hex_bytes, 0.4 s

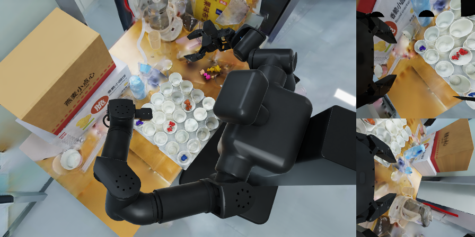R 32 1023 667, -81 57 12, 15 1 99, 108. L -261 1032 249, -31 95 -4, 11 0 -99, 108. Camera 1184, 0 96 28, 100 0 0

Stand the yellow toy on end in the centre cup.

800800800800800800000806801803801804808000
